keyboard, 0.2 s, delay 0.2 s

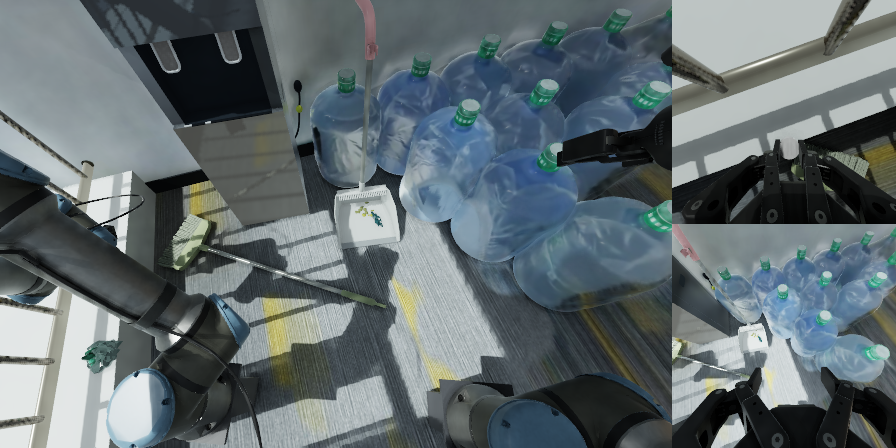R 365 339 281, 3 87 49, 100 0 -5, 88. L -801 851 363, -26 97 2, 7 0 100, 31. Camera 1065, -4 88 47, 100 5 0

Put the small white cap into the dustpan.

L> d28 r7 w7 x31
